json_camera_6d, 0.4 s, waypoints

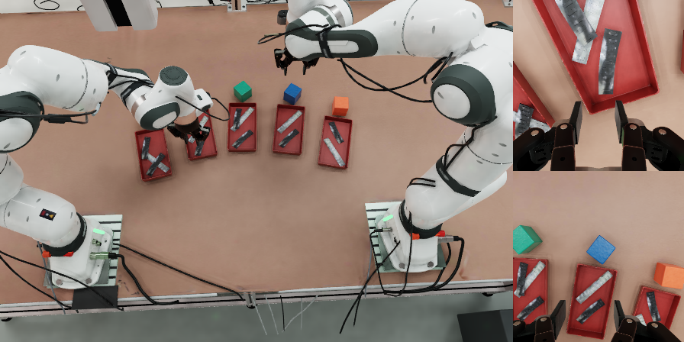R 123 -321 1217, 0 40 92, 100 -4 2, 57. L -218 -102 1282, -1 41 91, 99 15 -5, 37. Camera 1214, 0 -40 -92
{"right": {"position": [0.123, -0.321, 1.217], "rotation": [-0.042, -0.915, 0.402, 0.999, -0.038, 0.017], "gripper": 0.057}, "left": {"position": [-0.218, -0.102, 1.282], "rotation": [0.160, -0.898, 0.411, 0.987, 0.152, -0.053], "gripper": 0.037}}

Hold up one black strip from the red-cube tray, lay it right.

{"right": {"position": [0.123, -0.322, 1.218], "rotation": [-0.041, -0.915, 0.402, 0.999, -0.038, 0.017], "gripper": 0.058}, "left": {"position": [-0.212, -0.107, 1.284], "rotation": [0.159, -0.904, 0.397, 0.987, 0.153, -0.048], "gripper": 0.037}}
